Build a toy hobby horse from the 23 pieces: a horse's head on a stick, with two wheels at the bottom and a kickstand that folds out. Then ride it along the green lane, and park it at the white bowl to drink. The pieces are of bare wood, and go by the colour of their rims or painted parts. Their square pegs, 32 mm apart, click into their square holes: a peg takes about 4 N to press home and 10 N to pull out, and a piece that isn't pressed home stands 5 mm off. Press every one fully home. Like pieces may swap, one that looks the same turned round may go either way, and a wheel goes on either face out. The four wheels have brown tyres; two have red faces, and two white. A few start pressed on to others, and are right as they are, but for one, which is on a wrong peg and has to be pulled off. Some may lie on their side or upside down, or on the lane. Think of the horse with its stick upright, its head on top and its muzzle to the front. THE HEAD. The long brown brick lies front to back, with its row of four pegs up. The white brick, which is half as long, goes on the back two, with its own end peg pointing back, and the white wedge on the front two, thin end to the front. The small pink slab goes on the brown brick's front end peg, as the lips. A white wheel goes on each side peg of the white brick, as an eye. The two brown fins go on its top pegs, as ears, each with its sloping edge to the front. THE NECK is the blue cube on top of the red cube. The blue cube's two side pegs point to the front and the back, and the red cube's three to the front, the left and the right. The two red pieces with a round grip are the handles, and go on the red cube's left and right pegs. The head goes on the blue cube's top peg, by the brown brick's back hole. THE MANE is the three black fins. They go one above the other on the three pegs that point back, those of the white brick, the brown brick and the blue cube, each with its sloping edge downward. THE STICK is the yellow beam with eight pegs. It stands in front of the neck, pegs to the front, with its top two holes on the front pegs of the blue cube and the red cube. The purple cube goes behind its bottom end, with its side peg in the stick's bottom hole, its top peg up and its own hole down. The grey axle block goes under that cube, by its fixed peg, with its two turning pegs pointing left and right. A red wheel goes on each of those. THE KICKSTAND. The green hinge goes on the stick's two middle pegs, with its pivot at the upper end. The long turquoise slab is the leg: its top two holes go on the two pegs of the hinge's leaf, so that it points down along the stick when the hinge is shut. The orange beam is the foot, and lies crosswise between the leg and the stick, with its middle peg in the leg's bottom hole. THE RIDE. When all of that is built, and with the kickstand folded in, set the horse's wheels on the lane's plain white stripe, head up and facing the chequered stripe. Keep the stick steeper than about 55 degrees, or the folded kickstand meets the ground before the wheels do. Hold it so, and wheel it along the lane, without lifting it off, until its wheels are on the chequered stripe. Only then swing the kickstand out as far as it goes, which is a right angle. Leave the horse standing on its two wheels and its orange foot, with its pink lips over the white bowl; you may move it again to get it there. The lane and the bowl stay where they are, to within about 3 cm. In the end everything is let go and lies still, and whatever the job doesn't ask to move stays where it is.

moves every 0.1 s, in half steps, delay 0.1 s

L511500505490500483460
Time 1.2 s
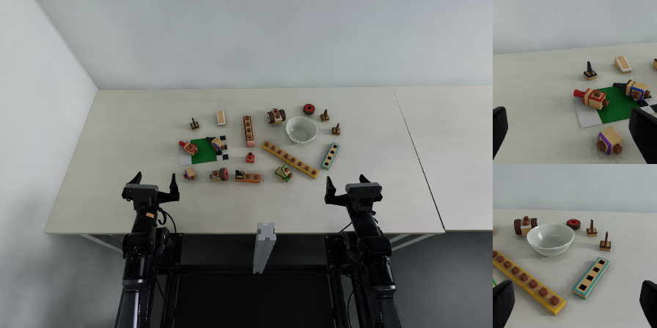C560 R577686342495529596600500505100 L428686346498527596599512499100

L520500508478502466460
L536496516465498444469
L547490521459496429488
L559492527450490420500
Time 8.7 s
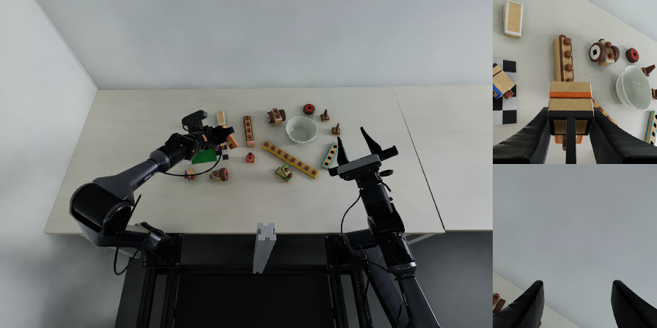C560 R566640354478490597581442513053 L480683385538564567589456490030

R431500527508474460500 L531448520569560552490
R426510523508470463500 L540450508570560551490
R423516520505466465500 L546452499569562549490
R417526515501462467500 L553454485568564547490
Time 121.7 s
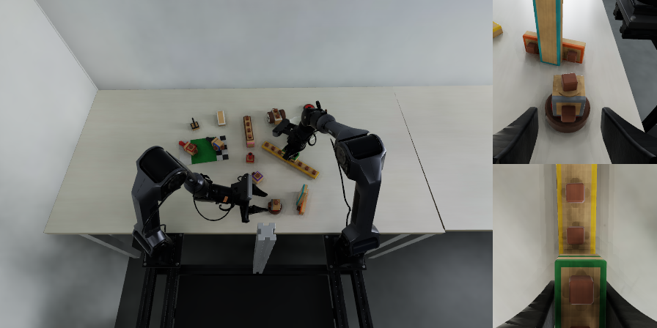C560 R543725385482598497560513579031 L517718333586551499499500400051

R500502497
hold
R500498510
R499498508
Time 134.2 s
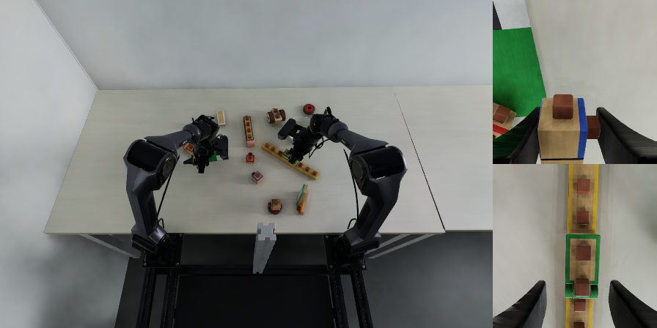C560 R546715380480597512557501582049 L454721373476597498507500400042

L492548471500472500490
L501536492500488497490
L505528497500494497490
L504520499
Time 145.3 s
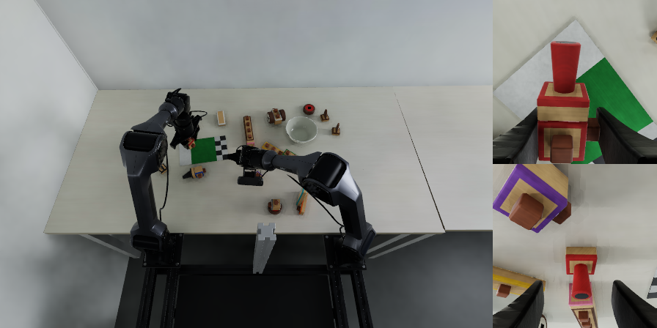C560 R504720380504587549400500507053 L443719397499600499555502584042

R494502499
R497502500
hold
hold
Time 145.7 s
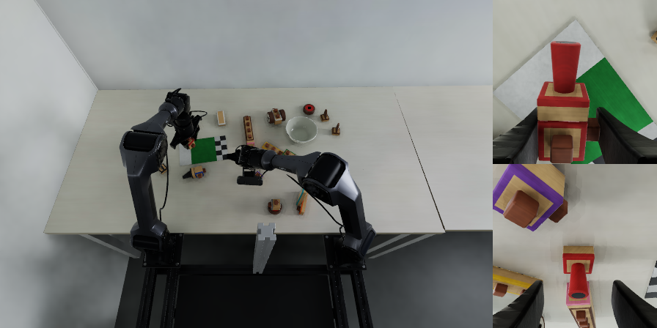C560 R504720380503587549400500506053 L443719397499600499555502584042

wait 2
R500514510500502500500
R501526522500504500500
R502538528
R506542533
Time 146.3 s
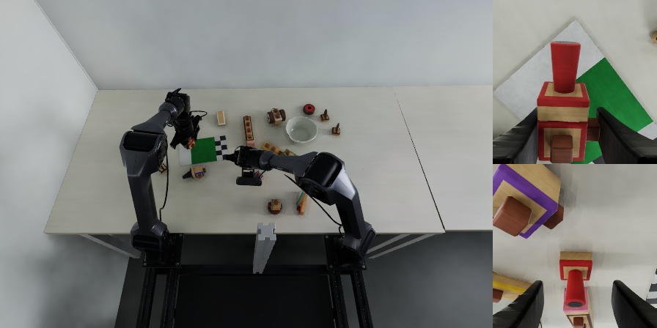C560 R503724382504588548400502506053 L443719397499600499555502584042

R506538533
R505532531
R503522525
R504514519
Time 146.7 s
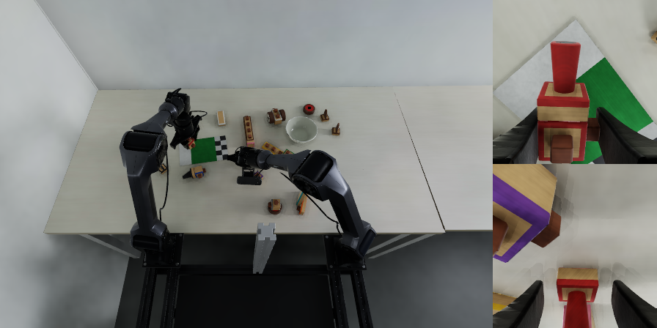C560 R503730385505588548400502506053 L443719397499600499555502584042

R503506515
R504502512
R504498509
R506498508
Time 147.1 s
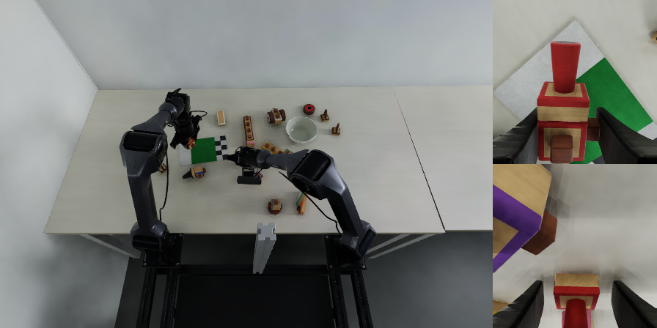C560 R503731386505588548400502506053 L443719397499600499555502584042

R506498508
R506498508
R505498507
R502498503
hold
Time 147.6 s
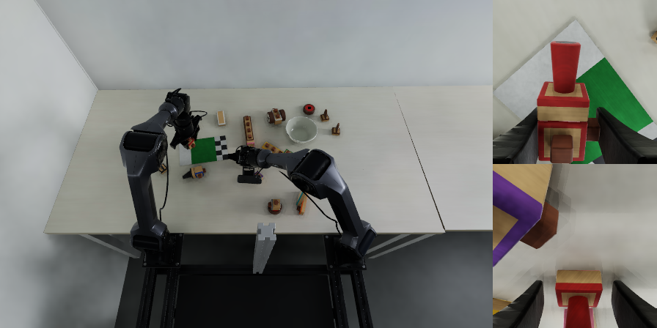C560 R504731387505587549400501507053 L443719397499600499555502584042

hold
hold
R500500500501500502460
R500500500501500502460
R500500500500500500462
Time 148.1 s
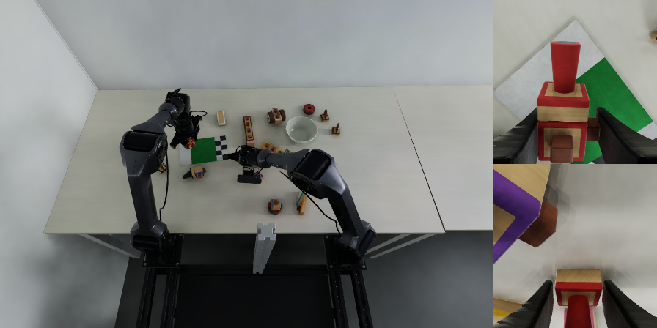C560 R504731387504587549400500508034 L443719397499600499555502584042

R503502498499500498470
R503502498499500498470
R503500498500500500470
R503488498
R503476498
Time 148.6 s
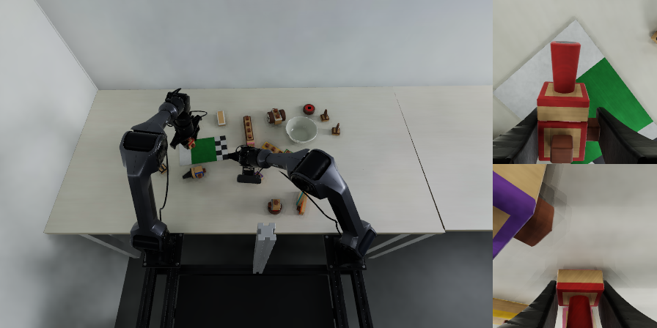C560 R503731387504587549400500507030 L443719397499600499555502584042

R502450499 L506500498500498497490
R499428498501500502490 L511500495501498494490
R490422500506498518490 L545500473499486478490
R477424502508496536490 L581498455496476463490
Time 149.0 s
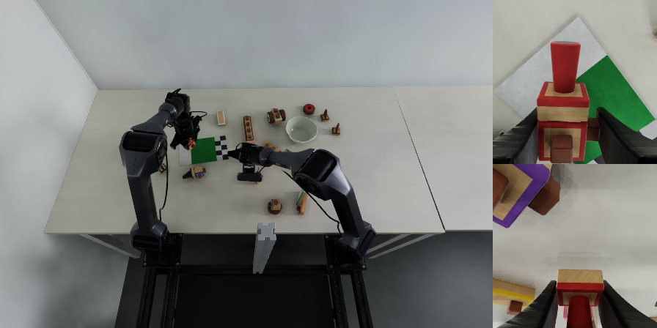C560 R503722387502587550400498507030 L444719395501600498553501585042

R468422496513492552490 L610482441495464447490
R462420488514490564490 L627468434496456439490
R459410473513490574490 L630456435495448437490
R457402464511488578490 L628450439492444437490
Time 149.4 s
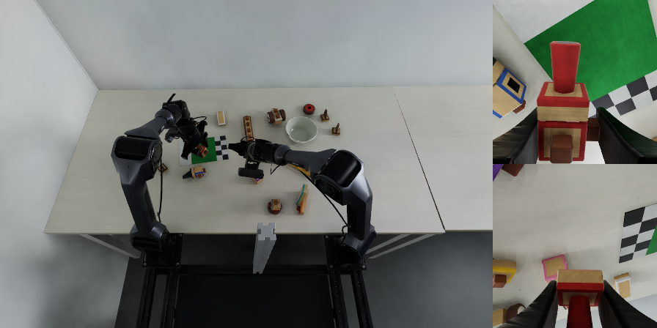C560 R499710385473579555406466502030 L462715383532595498532491594042

R459426453504486571490 L612474447482440444490
R463452445496484564490 L596498456474438450490
R464490449494488546490 L568518471473450465490
R463514458492492533490 L544528483475462476490
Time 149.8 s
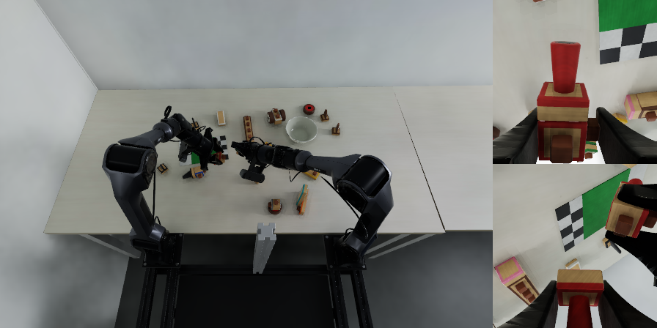C560 R494702377444565551423436496030 L478713374556583503498498600042

R465514478496496518490 L525520494484478487490
R466514487498498511490 L515518497490486493490
R474512491 L509512499493494497490
R477508495 L506510498
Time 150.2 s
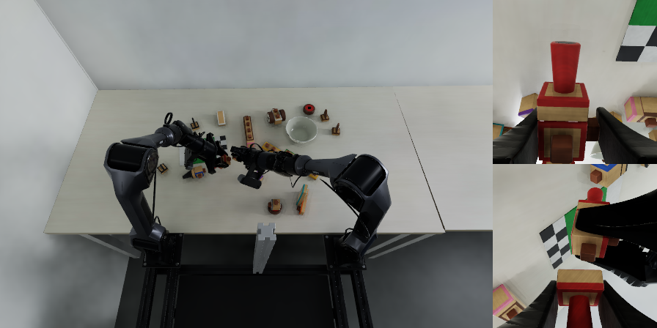C560 R490705375439561550428430497030 L480714374560580504489504599042

R482504496 L506508498
R486500498 L504508499
R489496498 L504506499
R489496498 L503502500
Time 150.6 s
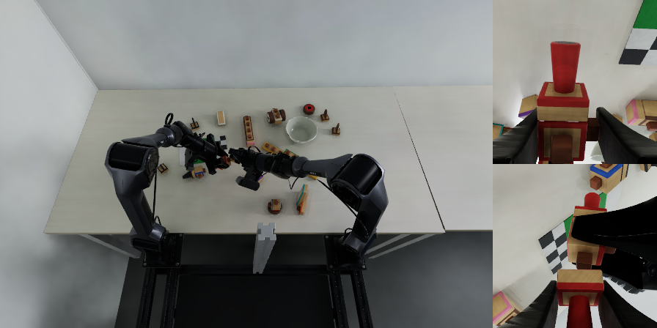C560 R489706374439562550428431497030 L480715373560580503489505599042

R489496498
R489496498
R490496500
R493496500
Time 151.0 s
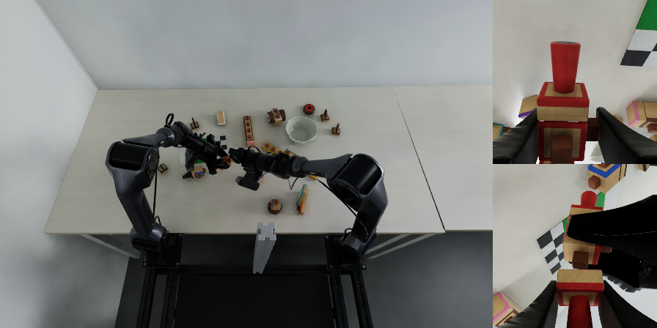C560 R489706374438561550429430497030 L481715373560580502488506599042

R496496501
R497496502
hold
hold
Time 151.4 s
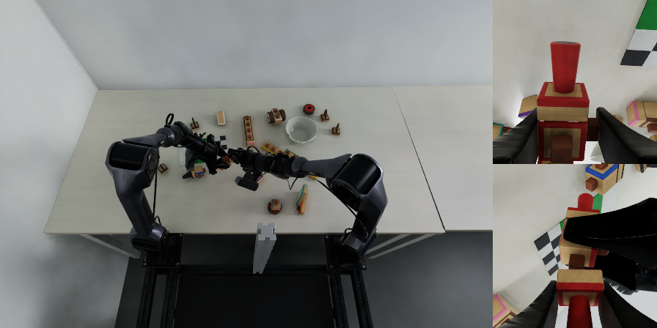C560 R488705374438560549429430497030 L481715373560580503488506599042

hold
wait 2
R496506501503500498490
R492510499508502497490
R490510500508502497490
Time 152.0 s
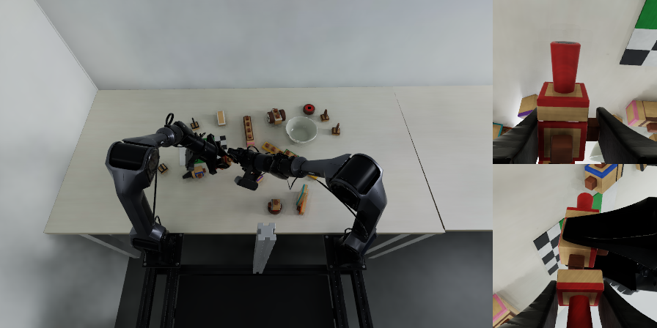C560 R488706374438560550429430497030 L481715373560580503488506599042

R490508503
R493506500 L501498502
R496504501 L503496500
R498506504 L503494500
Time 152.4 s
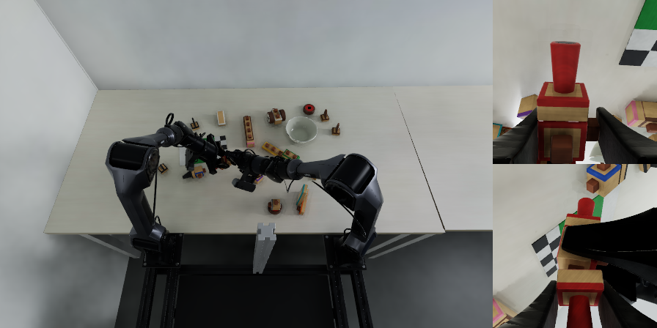C560 R486707374439559552428430495030 L481715374560580503488506599042

R502508506 L502494499502500499490
R503510508 L503494498
R504514509 L505494497
R507518510 L505492494
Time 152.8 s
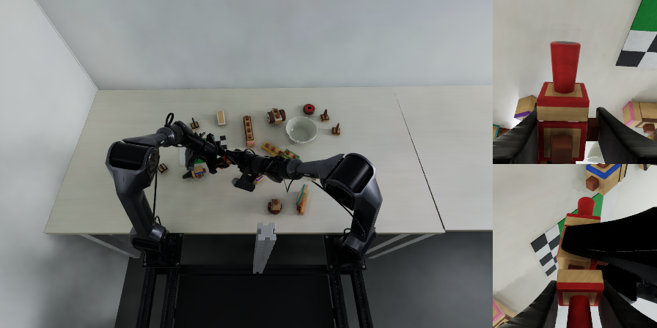C560 R486707375438559552429430495030 L480716375559580504487505599042

R511520512496500498490 L507492490
R509518509 L507492490499504496490
R509518506 L509492489498504497490
R508514501 L507492490
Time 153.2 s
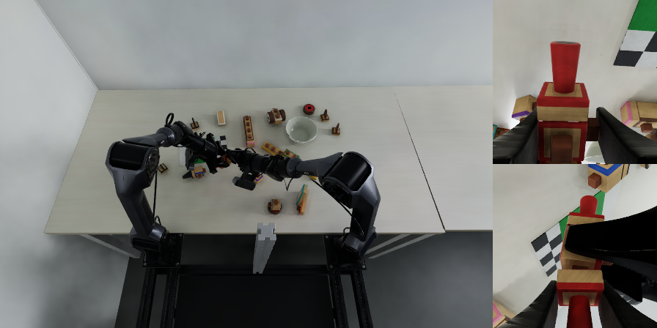C560 R486708376438558552429430494030 L480715375560580505486504599042

R508514501 L505494489
R508514501 L506494491
R508514501 L506494491
R508512501 L506494491
R507512503 L504494492
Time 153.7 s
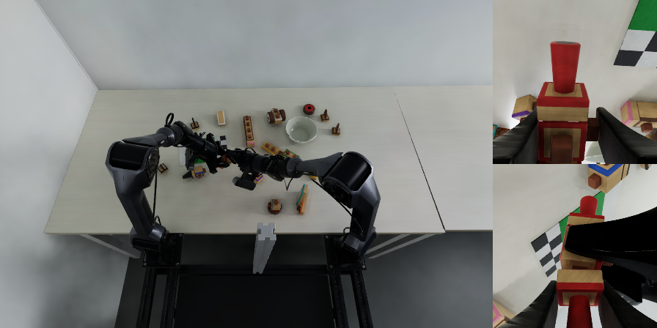C560 R486708376437558552429430494030 L480715375560580505486505599042

R504512502496498498490 L507494495
R500512503496492501490 L506494498500500497490
R497514500492490506490 L507492500
R496514498490488510490 L507494500
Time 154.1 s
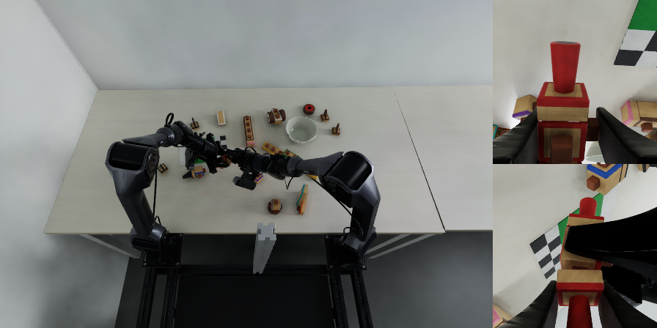C560 R485708376435558549431428493030 L480715375560580505486504599042

R495516493488486511490 L509494499
R494516492488486511490 L510492500
R488520486487486509490 L514488500501500494490
R483524480487484506490 L518484502503500493490
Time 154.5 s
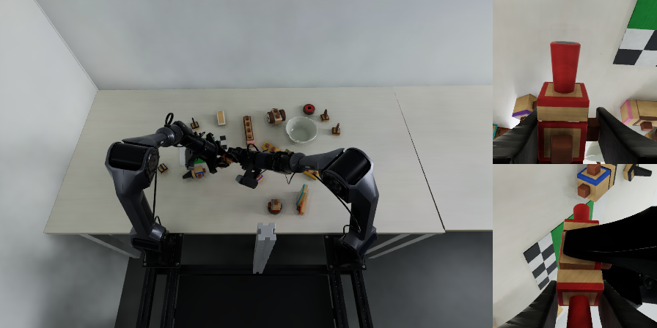C560 R484709376427555541437422493030 L480715375560580505486504599042

R485528476490486507490 L524478503503500493490
R489532474493488505490 L528474502501498492490
R488528472497494500490 L528474502503500490490
R488526469501500494490 L527474500503502490490
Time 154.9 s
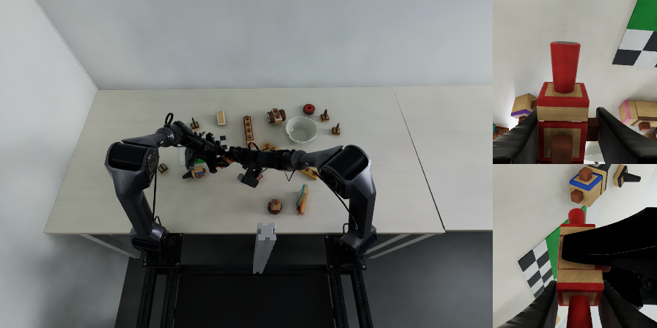C560 R484709376424552538441420492030 L480715375559580506485504599042

R486524470499496488490 L529474499503502490490
R489520474496490483490 L529474499500502490490
R489522474489486488490 L530472501500500490490
R489524474488484494490 L531472502500502490490
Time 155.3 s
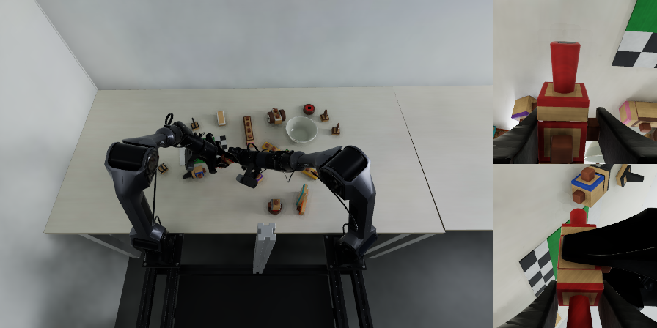C560 R483710376425554538439421493030 L480715375559580506485504599042

R493518480496492498490 L521484502503502493490
R495512486501500502490 L510494503503504498490
R505504497503502500490 L502502503503504500490
R515498504503504500490 L496508501501504502490
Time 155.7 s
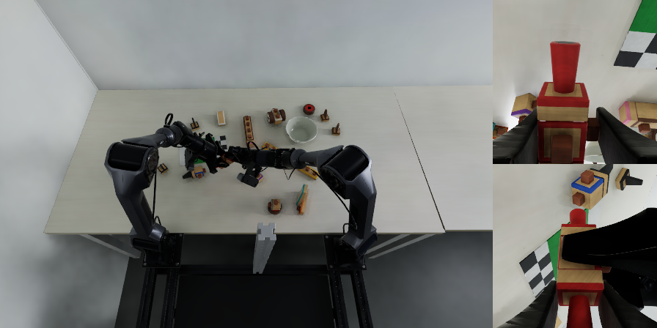C560 R484709376425555537439421493030 L480715375560580505484505599042

R512498504 L498508501
R510500500 L498506501
R511500502 L498506501
R510500500 L498506501
R510500500 L498506501
R511500502 L498506501
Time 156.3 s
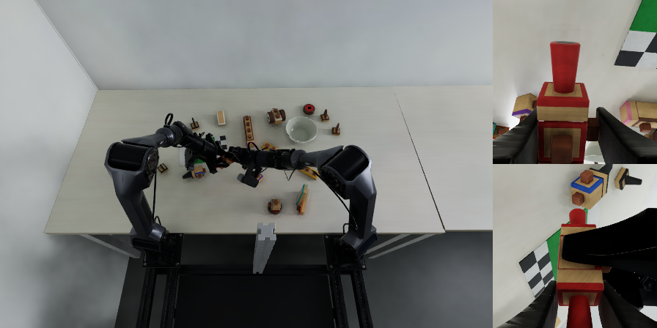C560 R484709376424554537440421493031 L480715374560580505485506599042

R508500501 L498506504
R507500503 L496506505
R507502503 L495506503
R505502504 L495506503
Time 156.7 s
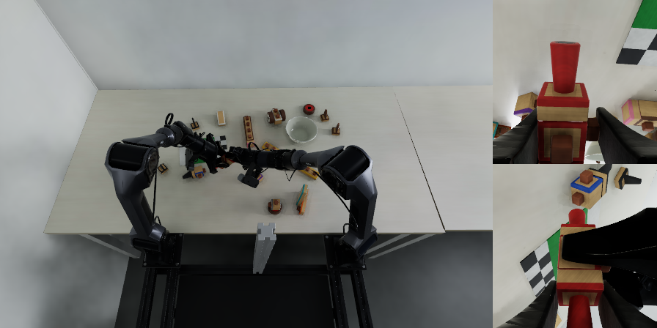C560 R484709375424554537440420494031 L481715374560580504486505599042

R504502502 L495506503
R504502502 L495504503
L495504503
L494504502
L494504502
L494504502
L496504501
L496504501
L497504502
L497504502
L497502500
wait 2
L498502501501500502521
L498502501501500502521
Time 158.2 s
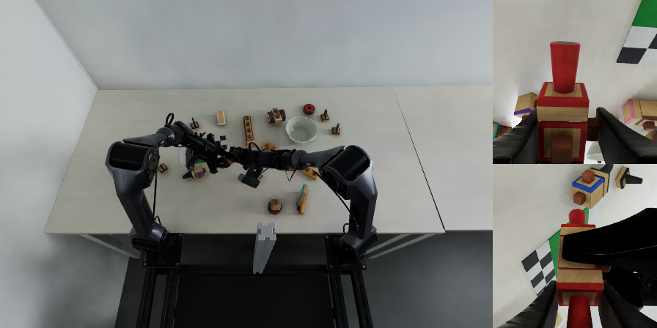C560 R485709376425554537439421493030 L481715374560580504487505599045

L498502501501498502517
R488492494
R480488489497498507490 L501498504
R483490490497498507490 L500496507
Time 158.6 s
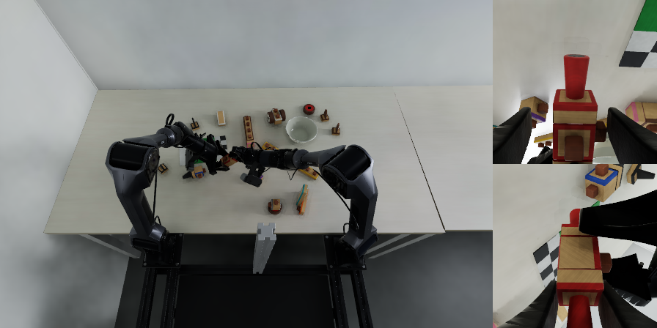C560 R487711377427556539437423494030 L480716374559580503488505599061

R485490493 L502496506
R488490496 L495484503500498497500
R492492499 L490470503
R496494501 L473450500502502496500
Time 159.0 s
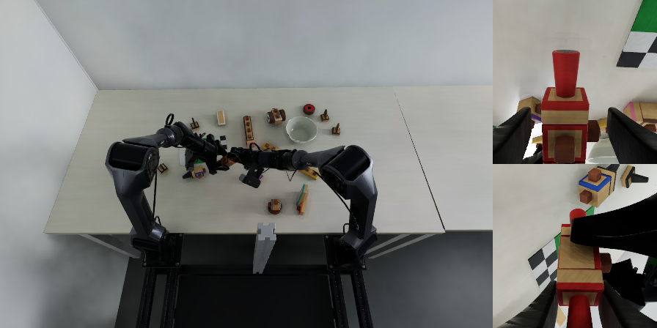C560 R486710376426555537438421494031 L480715374560580505487504599061

R497496502 L458434496504504499500
R498496501 L454444494523528505500
L458462493540548511500
L461482493553568516500
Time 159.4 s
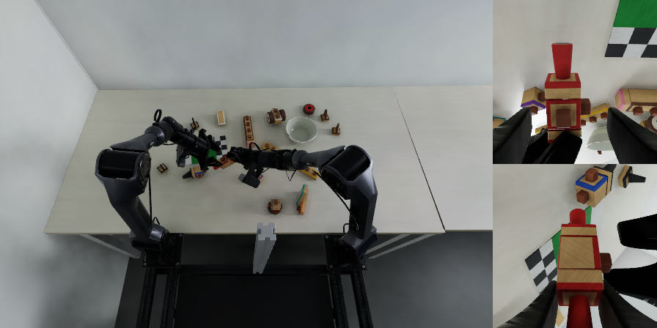C560 R485710376425555537439421494031 L474707374559580506492498600061

L463492492558576520500
L462502488557580521493
L460506489558582523493
L460510492556582524500
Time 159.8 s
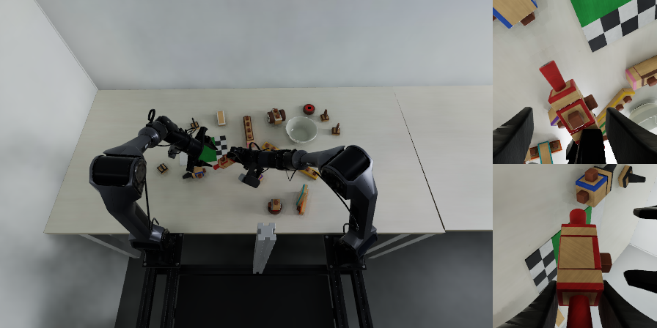C560 R485710376425555537439421494031 L468706372555583508534469589057

L459512495555584525500
L459514497552584525500
L459514497550586526500
L459514497549588527500
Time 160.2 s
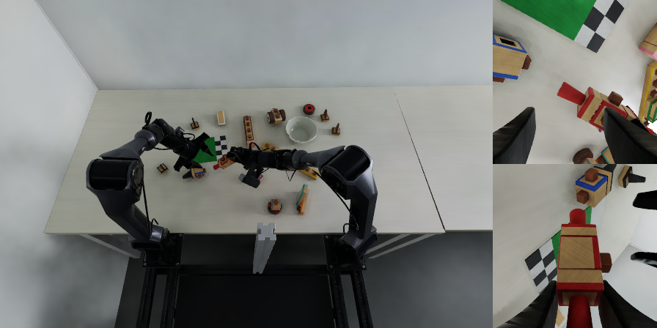C560 R485710376425555537439421494031 L462708371549587508572454552055

L459512497547588525500
L459512497546588526500
L460512496545590525500
L462512498543590526500
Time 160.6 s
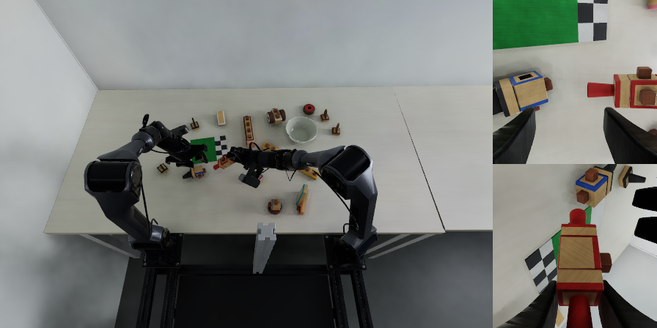C560 R485710376425555537439421494031 L455711370542591508591459492055

L462512498541592527500
L462514498539592527500
L463518497534594527500
L465520495530592525500
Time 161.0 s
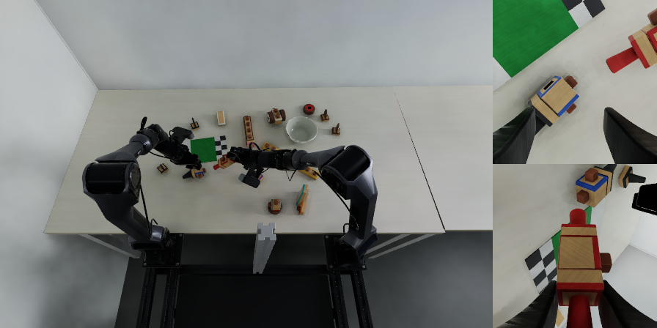C560 R485710376425555537439421494031 L449713369534594508577477441055

L467524494527590525500
L469524495522582521500
L474526494516572518500
L479524495510558515500
